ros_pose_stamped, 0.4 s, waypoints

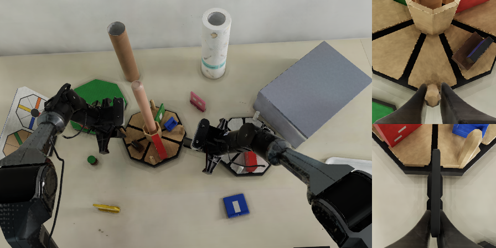R 334 -27 51, 20 49 -85, 93 -38 0, 6. L 394 216 59, 0 -41 -91, -100 -1 0, 13. Camera 70 22 865, 39 0 -92, -5 -100 -2
right_pose: {position: {x: 0.3345, y: -0.0269, z: 0.0515}, orientation: {x: -0.797, y: -0.537, z: -0.230, w: 0.154}}
right_gripper: {position: 0.0057}
left_pose: {position: {x: 0.3941, y: 0.2161, z: 0.0589}, orientation: {x: 0.693, y: -0.690, z: 0.149, w: 0.147}}
left_gripper: {position: 0.0127}

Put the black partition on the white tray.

right_pose: {position: {x: 0.3287, y: -0.0408, z: 0.0605}, orientation: {x: -0.802, y: -0.530, z: -0.235, w: 0.144}}
right_gripper: {position: 0.0000}
left_pose: {position: {x: 0.3944, y: 0.2170, z: 0.0588}, orientation: {x: 0.694, y: -0.689, z: 0.149, w: 0.147}}
left_gripper: {position: 0.0000}
